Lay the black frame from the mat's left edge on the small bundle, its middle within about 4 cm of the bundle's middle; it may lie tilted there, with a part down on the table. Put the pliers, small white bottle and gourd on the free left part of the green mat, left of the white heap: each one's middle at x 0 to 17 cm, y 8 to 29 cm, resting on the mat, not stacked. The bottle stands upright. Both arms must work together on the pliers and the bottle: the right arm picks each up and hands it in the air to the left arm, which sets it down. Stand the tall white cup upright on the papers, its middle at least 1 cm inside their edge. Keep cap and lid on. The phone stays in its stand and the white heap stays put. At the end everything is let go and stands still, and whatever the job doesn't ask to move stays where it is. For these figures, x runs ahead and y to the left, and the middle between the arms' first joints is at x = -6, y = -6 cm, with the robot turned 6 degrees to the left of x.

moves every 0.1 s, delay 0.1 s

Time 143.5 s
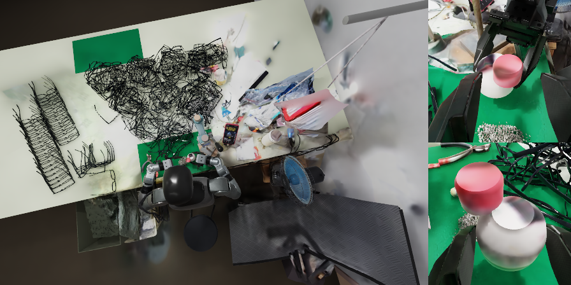C581 R462766270407533517518500598051e528746222 L455752263590535524525503403045e405741206

L499500501
hold
hold
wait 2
L503502501
L506504502
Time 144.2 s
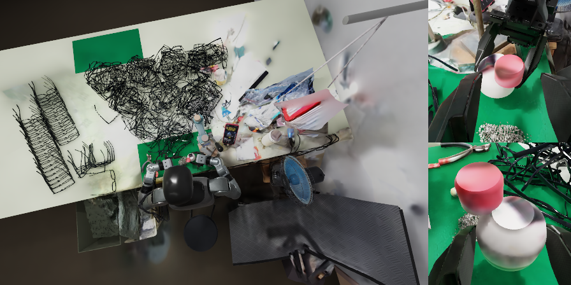C581 R462767270407533517518500598051e528746222 L455751263590535524525503403045e405741207

L508506502
L506505502
L506505502
L506505502
L507505502
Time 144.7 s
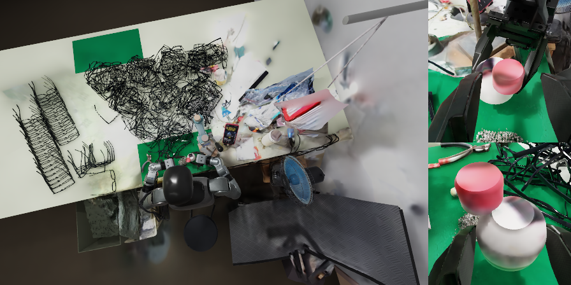C581 R462767270407533517518500598051e528746222 L458753264591534523524503403045e405742208

L506505502
L506504502
L505504502
L505504501
L505504501
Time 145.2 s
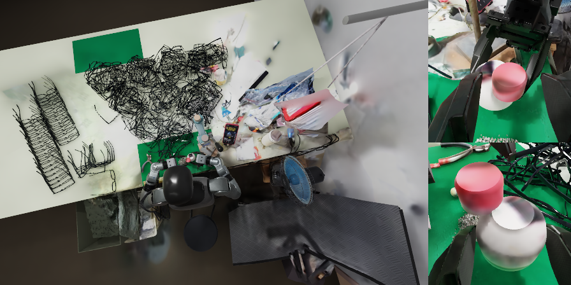C581 R462767270407533517518500598051e528746222 L460754264591534523524502403045e406743209

L504503501
L504503502
L504503502
L504503501
L504503501
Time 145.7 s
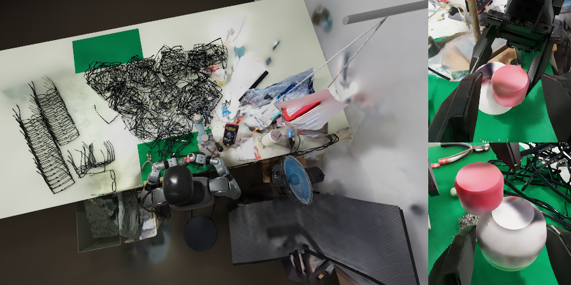C581 R462767270407533517518500598051e528746222 L461755265591535523524502403045e407744210

L504503501
L504503501
L504503501e498499502
L504502501e498499503
L505502501
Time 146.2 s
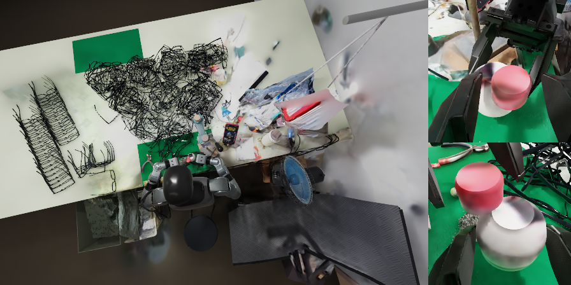C581 R462767270407533517518500598051e528746222 L462757265590536524525503403045e407744210

L505500500
L503500500501501499460
L502499500501501499460
L502499500501501499468
L502499500501500499471
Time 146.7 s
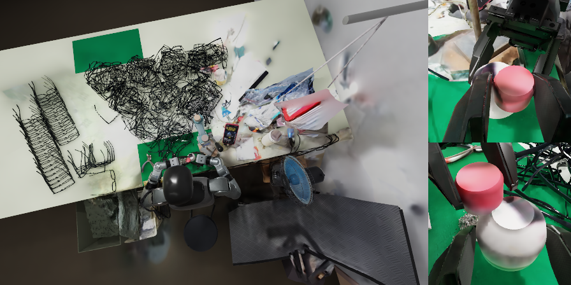C581 R462767270407533517518500598051e528746222 L463757266590535524525503403030e407744211

L502499500501500499471
L502499500501500500471
hold
hold
hold
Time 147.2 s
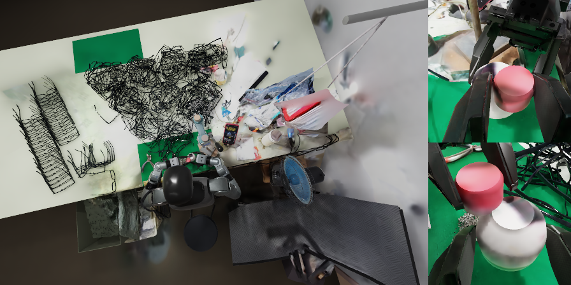C581 R462767270407533517518500598051e528746222 L463757266590535524525503403029e407744211

hold
R499500499500500501514
R499500499500500501514
R500500499500500500511
R501503500 L498501501
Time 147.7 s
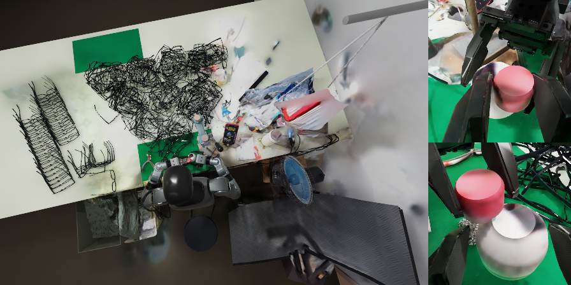C581 R461766270407532517518499598063e528746222 L464757266591535524525503403029e407745211

R501502500 L498501501
hold
L498501501
R514496496
R528491493501501500500
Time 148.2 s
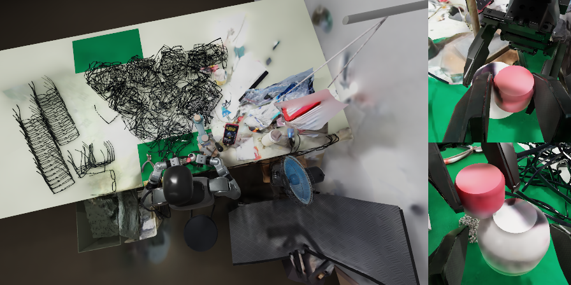C581 R462767270407533517518500598063e529745221 L464757266591535524525504403029e407745211

R533487493
R534489497506506502518
R537494499509511502518
R537498500509513502510
R539498503508514501500
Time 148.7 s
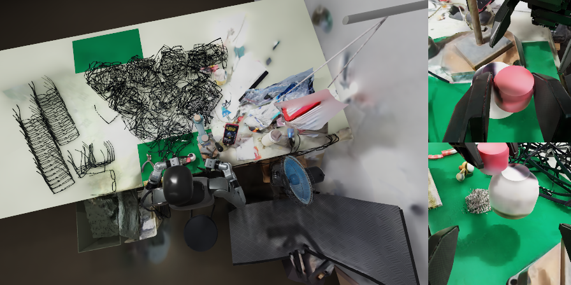C581 R478765265409532527527495596081e533737211 L463757266590535525525504403029e407745211

R541497503507514501500
R544497502506515502500
R544496505505516503500
R545495508504517504500
R540495509502516504500
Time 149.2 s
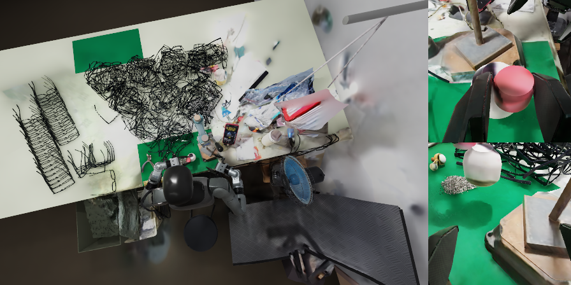C581 R495764266416526547546490588081e533732203 L463757266590535525525504403029e407745211

R542495510501517504500
R544494510501518505500
R539495509501516504500
R540494509500517504500
R543493509500518504500
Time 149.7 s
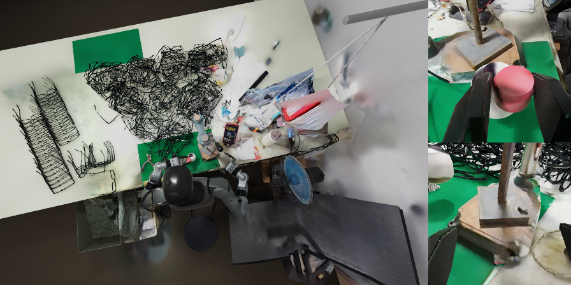C581 R508762270425520564564492577081e532730202 L463757266590535525525504403029e407745211

R539494507500516504500
R540494507499517505500
R544493507498518505500
R538494506498516504500
R540494505498516504500
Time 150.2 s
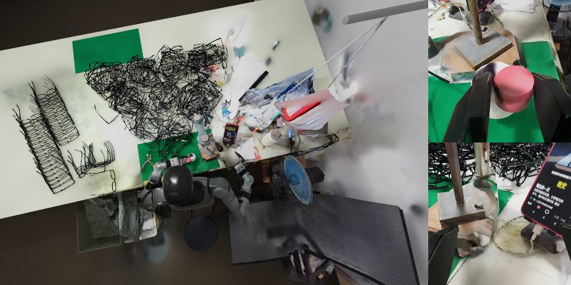C581 R523759273440515578579499561081e533729201 L463757266590535524525504403029e407745211

R544493506497518505500
R539494504497516504500
R540494505497517504500
R544494506497518504500
R540495505497516503500
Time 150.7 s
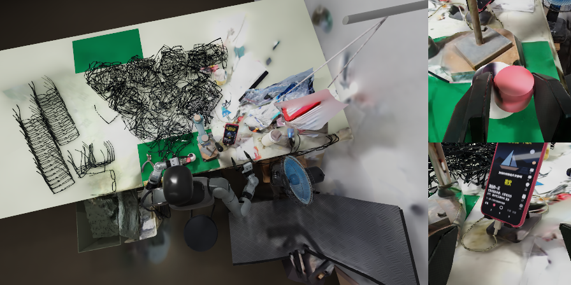C581 R538757277458514590591509541081e534728201 L463757266590535524525504403029e407745211

R542496505498517502500
R545496507498518501500
R543496507498517501500
R544496508498517499500
R547497509498518497500
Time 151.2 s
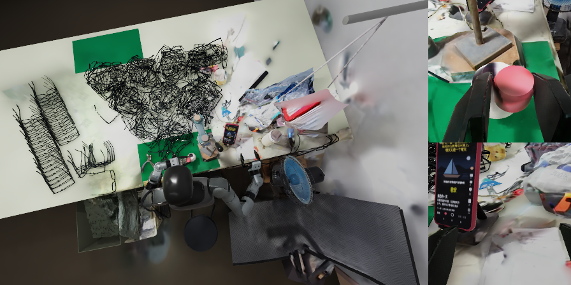C581 R551756280476516596597514522081e536727203 L463757266590535524525504403029e407745211

R545496509499517496500
R546495508500518495500
R545495507500517494500
R543494506500516494500
R532495503499512495500
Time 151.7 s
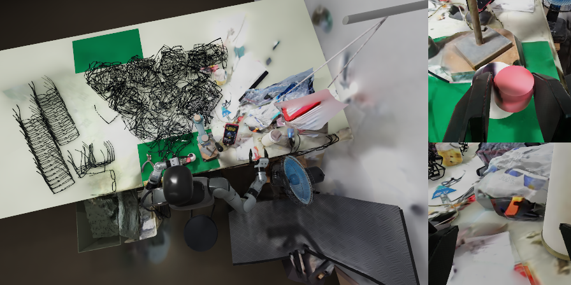C581 R567756285498518598600510500081e539729207 L463757266590535524525504403029e407745211

R527494501500510495500
R525494501500509495500
R525493501500509495500
R522493500500508495500
R520493500500507496500
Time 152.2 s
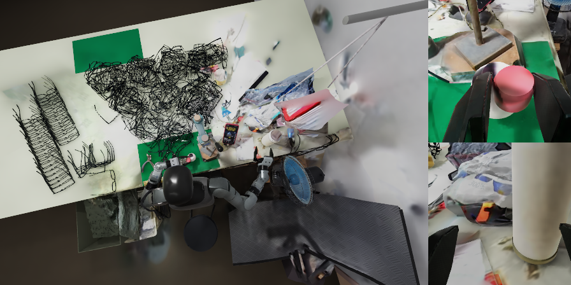C581 R575756286511518598599506488081e540729209 L463757266590535524525504403029e407745211

R519493500501506496500
R518493500500506496500
R518493499500506496500
R517493499500505496500
R514494499501504497500
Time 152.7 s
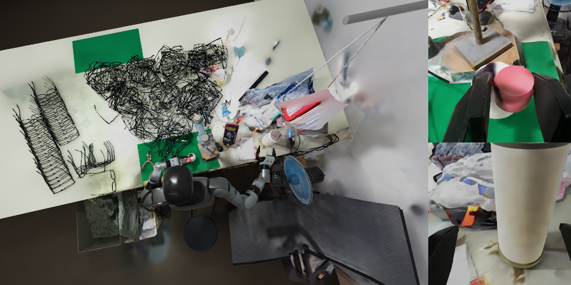C581 R579755287517518597598504482081e541729211 L463757266590535524525504403029e407745211

R512494498501503497500
R510493498501503497500
R509493498501503497500
R508493498501502497500
R508493498501502498500
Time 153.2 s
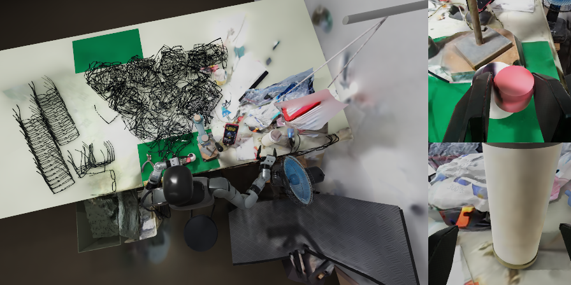C581 R580755287519518597598503480081e541730211 L463757266590535524525504403029e407745211

R506495498
R505497498
R503499499
hold
hold
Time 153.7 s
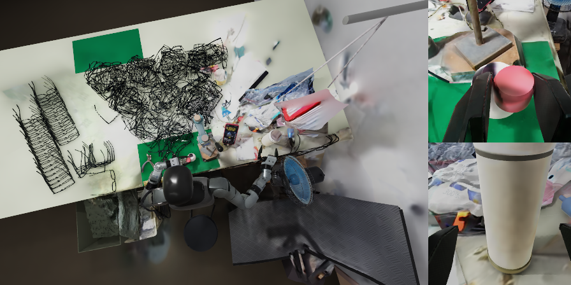C581 R582754287520516597598502479081e541730211 L463757266590535524525504403029e407745210

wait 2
L499499501500499499490e501501499
L495497504500496497490e505503495
L489494508502492494490e510505489
L480492512503487491490e515507483
L470492514504482490490e519507479
L459494513504477491490e524506475
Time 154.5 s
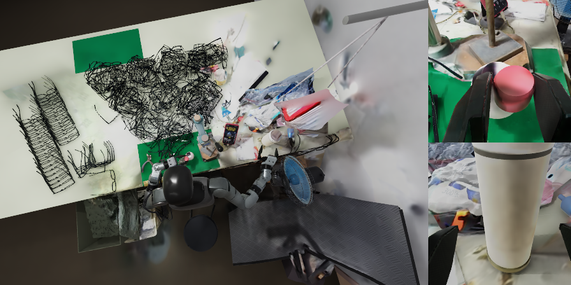C581 R582754287521517596598502479081e541729211 L458755269589526538539502408029e412746205

L450498508504474492490e527503472
L442503500503471495490e530500471
L437508490501470498490e531497471
L437511479499470501490e532494472
L440513470497472503490e531491475
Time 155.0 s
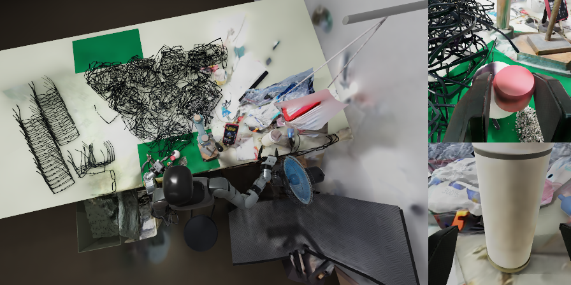C581 R582754287521517596598502479081e541729211 L436757268569518570571498430029e424747194

L447513464495474505490e528489479
L456512464495478505490e524489483
L468509468495483505490e519491487
L480505478497489504490e512494492
L490502488498495502490e506496496
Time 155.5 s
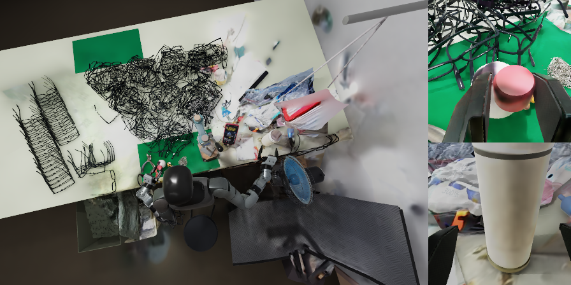C581 R582754287521517596598502479081e541729211 L417762255541527587591499458029e435743186

L496501495
L499501497
L500501497
L500501497
L500501497
L500501498
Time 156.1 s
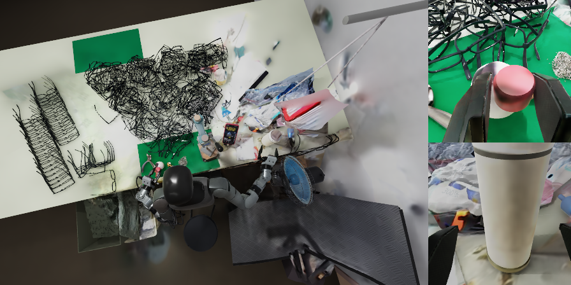C581 R582754287521517596598502479081e541729211 L415762253538528588592500460029e436743185

hold
L500506499
L499511500
L499514500
L500515500
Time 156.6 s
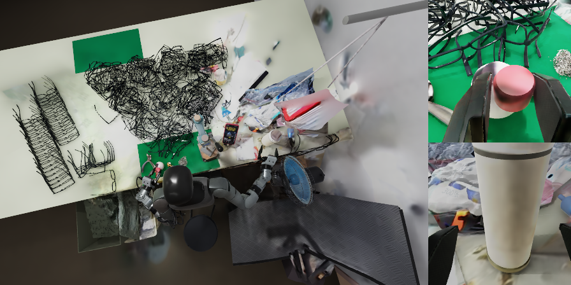C581 R582754287521517596598502479081e541729211 L415764253538528588592499461029e436743185

L501514500e496499500
L501511500e495498498
L501508500
L501504501
L500502501500500500517
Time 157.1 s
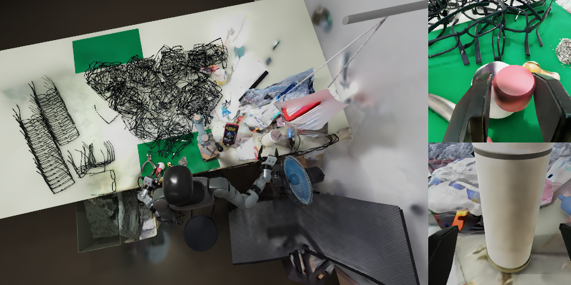C581 R582754287521517596598502479081e541729211 L415769252538529588592499460029e435743186

L501501502500500500517
L501501502500500500514
hold
hold
hold
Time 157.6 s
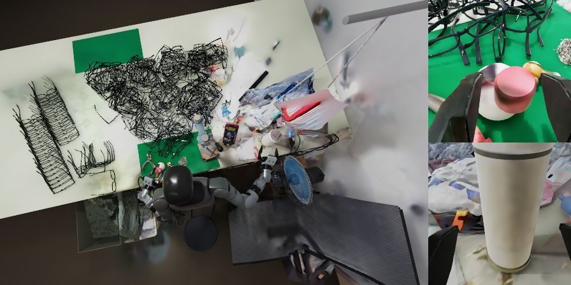C581 R582754287521517596598502479081e541729211 L415769253538528588592499460044e434742185

hold
L498497496
L496492491
L495489488
L494486489e494487488
L494486489e493486488
L496489493
L498492498
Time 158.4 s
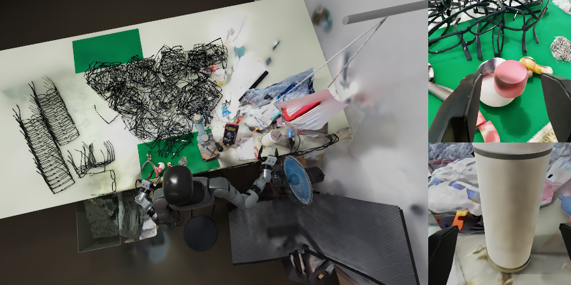C581 R582754287521517596598502479081e541729211 L413765248539530587592498460044e433739182

L498496499
L498497499
L498498499
L498498499
hold
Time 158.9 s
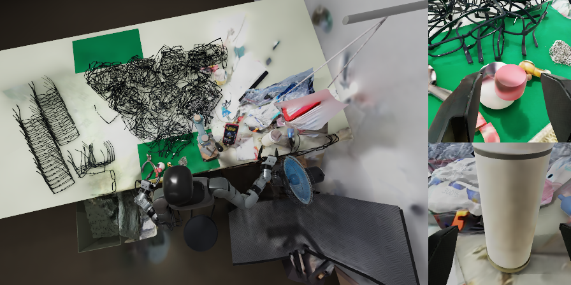C581 R582754287521517596598502479081e541729211 L413764248538529588592499460044e433738182

hold
hold
hold
R505501511
R511502522501499499500
R511503526
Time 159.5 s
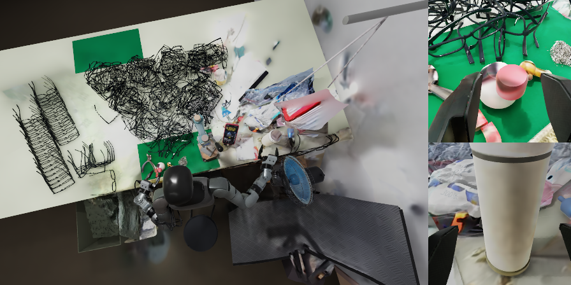C581 R583753289521516597598501479081e542730213 L412764247538528588592499461044e433738182

R508505522
R504503521
R503502523
R502503520
R502503516
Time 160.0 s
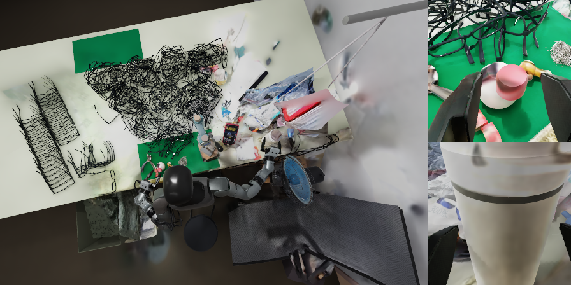C581 R587753300521515597598501479081e545731224 L412764247538528588592499461044e433738182

R500503510
R499502507
R497501506499498500460
R497501505499498500460
R499501503500500500460
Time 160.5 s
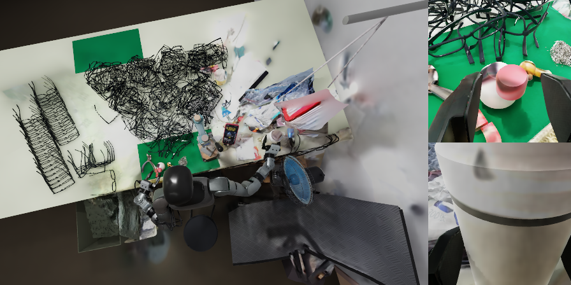C581 R587754303520516597598501479069e545731228 L412764247538528588592499461044e433738182

R498501503500500500460
R498501503500500500460
R498489503
R498477502
R497479502
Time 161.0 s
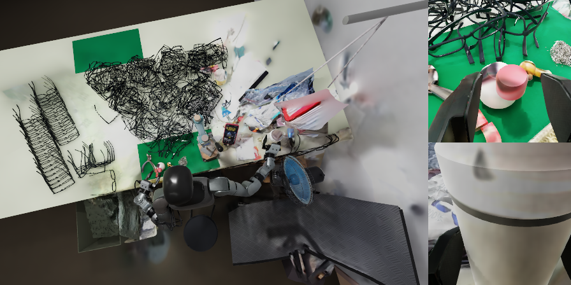C581 R588753303521519596598500479069e545731228 L412764247538528588592499461044e433738182

R498480504504499500490
R499481507506499499490
R500481507506499498490
R500481506506499498490
R500481506506499497490
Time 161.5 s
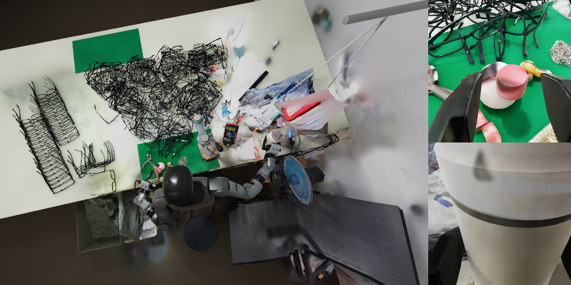C581 R587753302521523595598502479069e546729225 L412764247538528588592499461044e433738182

R500484505506499498490
R500490504504499498490
R500495502
hold
hold
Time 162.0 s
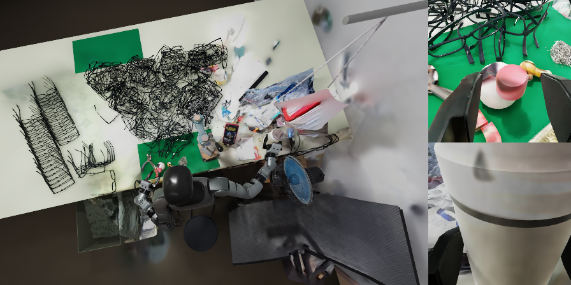C581 R587749303520518596598500479069e547728225 L412764247538528588592499461044e433738182

hold
R486501494498497503490
R472501487496494507490
R467501487496492508490
R465500488496491505490
R465499485496491501490
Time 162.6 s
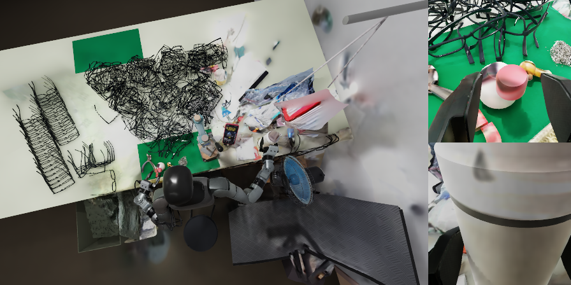C581 R579749299512523597599505486069e546726218 L412764247538528588592499461045e433738182

R467500484496492500490
R465501484499489500490
R464500483502487500490
R473501485502489499490
R471504485505489498490
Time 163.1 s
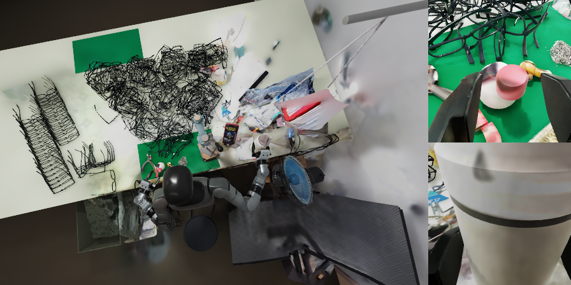C581 R565748293497524597600504502069e543724209 L412764247538528588592499461045e433738182

R468508482508488497490
R475512485506491498490
R485514492503495498490
R495513496
R498513495
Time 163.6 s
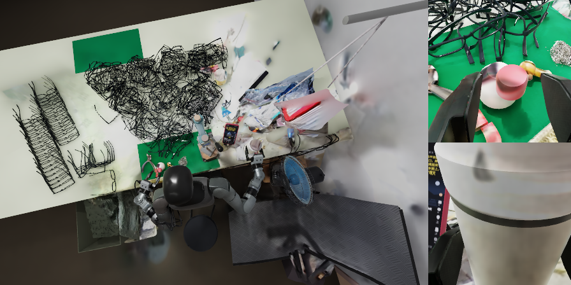C581 R556750289485515598599500515069e539728206 L412764247538528588592499461045e433738182

R498510496498500501514
R498507496498501501514
R498507496498501501511
R499514494495501503500
R500515494494502503500
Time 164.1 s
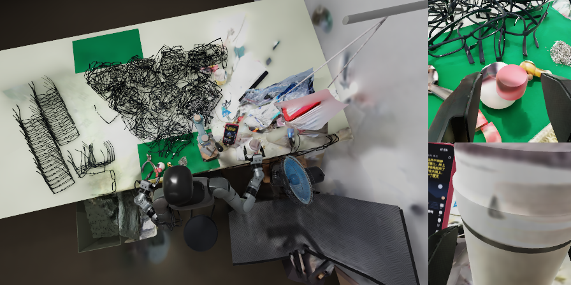C581 R555749290484512598599497516081e538729206 L412764247538528588592499461045e433738182

R501515494494502503500
R499513495495501502500
R501503486497500501500
R503495478
R503489477
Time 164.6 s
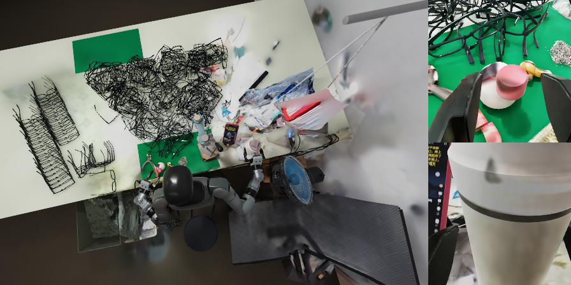C581 R555752286486517597599500515081e537728205 L412764247538528588592499461045e433738182

R502487488
R502489490
R503490489
R503491488
R503492491
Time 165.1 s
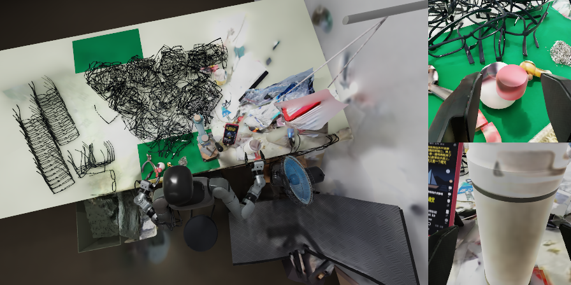C581 R556749279485518597599500515081e535724200 L412764247538528588592499461045e433738182

R502492492
R503493492
R503493492
R503493492
R503495494
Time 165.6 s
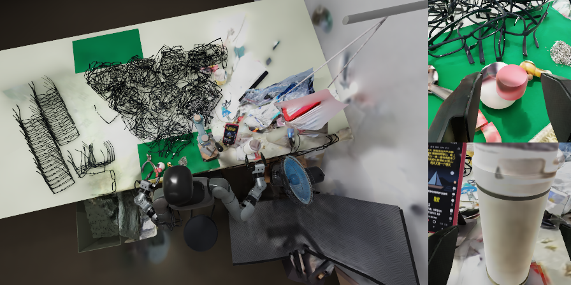C581 R557747276485517597599500516081e534723198 L412764247538528588592499461045e433738182

R502496497
R502497498
R502497498
R502497498
R502497499
R502498499
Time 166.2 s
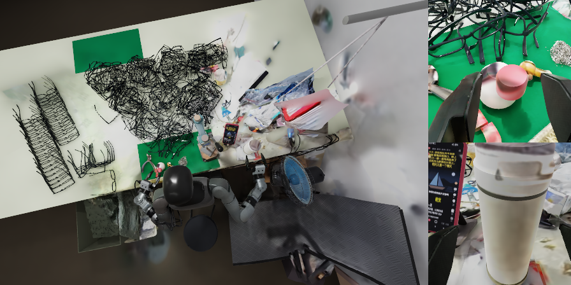C581 R557746275485517597599500515081e534722197 L412764247538528588592499461045e433738182

hold
hold
hold
hold
hold
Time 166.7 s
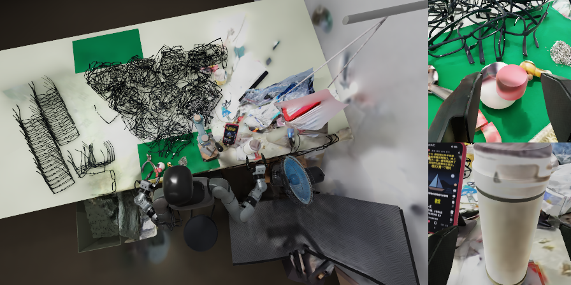C581 R557745275485516598599500515081e534722197 L412764247538528588592499461045e433738182

hold
hold
hold
hold
hold
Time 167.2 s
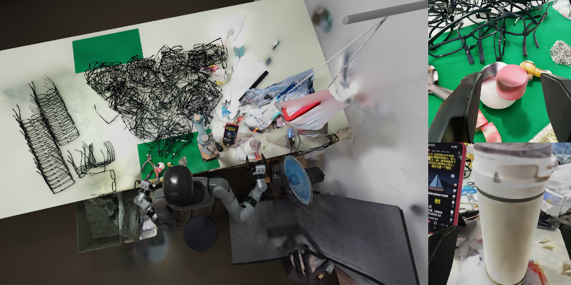C581 R557745275485516598599500515081e534722197 L412764247538528588592499461045e433738182

hold
hold
hold
hold
hold
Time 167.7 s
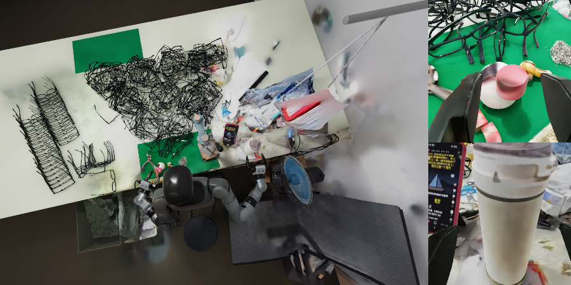C581 R557745275485516598599500515081e534722197 L412764247538528588592499461045e433738182

done
